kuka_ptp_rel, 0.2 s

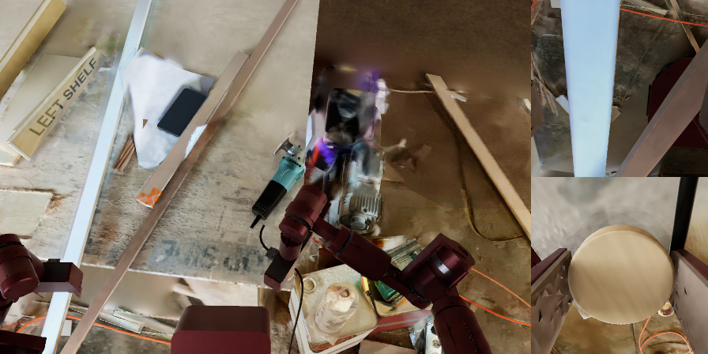R joints -7 90 30 -75 52 107 2, 401 -103 23, 1 1 -100, 85 -53 0, 42. L joints 18 69 -63 -112 -59 140 -57, 330 420 81, -2 1 -100, 2 -100 -1, 74. Camera 48 -46 1180, 47 0 -88, 1 -100 1

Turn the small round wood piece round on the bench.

R: PTP_REL {A1 -0.43, A2 0.03, A3 0.44, A4 -0.03, A5 -0.60, A6 0.14, A7 2.89}
R: GRIP(0.0)
